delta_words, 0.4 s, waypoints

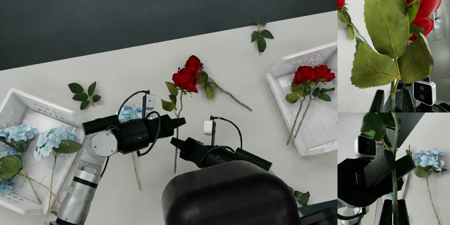R 20 921 180, -83 29 48, 37 93 8, 5. L 29 916 238, 88 32 35, 38 -92 -12, 22. Camera 1158, 0 96 28, 100 0 0

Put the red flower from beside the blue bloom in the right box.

R right 0 tipaway 0 close 5 L left 11 up 4 near 4 tipaway 0 open 2
